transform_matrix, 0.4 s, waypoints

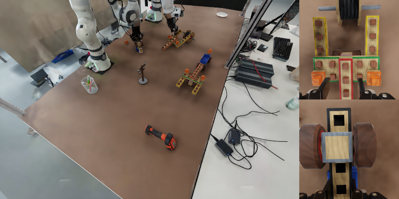R 116 -120 52, 1 0 -100, 68 74 1, 32. L 422 64 148, 18 35 -92, 87 -50 -1, 47. Camera 821 -1087 765, -29 48 -83, 87 49 -2
right matrix: -0.736 0.677 0.008 0.116 0.677 0.736 0.003 -0.120 -0.004 0.008 -1.000 0.052; gripper: 0.032
left matrix: 0.460 0.869 0.185 0.422 0.797 -0.495 0.346 0.064 0.392 -0.012 -0.920 0.148; gripper: 0.047

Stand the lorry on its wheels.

right matrix: -0.736 0.677 0.000 0.115 0.677 0.736 0.004 -0.120 0.003 0.003 -1.000 0.052; gripper: 0.000
left gripper: 0.046
